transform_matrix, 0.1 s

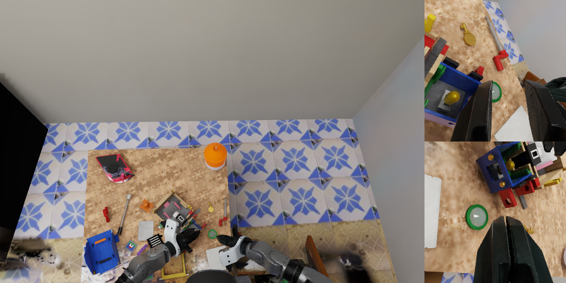R 218 -33 82, 36 72 -59, 73 17 66, 0. L 243 50 108, 54 -69 -48, -40 -72 57, 23. Camera 73 13 1146, 44 -3 -90, -3 -100 2
right matrix: -0.578 0.731 0.363 0.218 0.669 0.170 0.724 -0.033 0.468 0.661 -0.587 0.082; gripper: 0.000
left matrix: 0.740 -0.401 0.540 0.243 0.116 -0.715 -0.689 0.050 0.663 0.572 -0.483 0.108; gripper: 0.023

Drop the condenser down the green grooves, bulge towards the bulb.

right matrix: -0.580 0.730 0.362 0.219 0.666 0.170 0.726 -0.033 0.468 0.662 -0.585 0.082
left matrix: 0.808 -0.451 0.380 0.223 0.028 -0.615 -0.788 0.017 0.589 0.647 -0.484 0.097
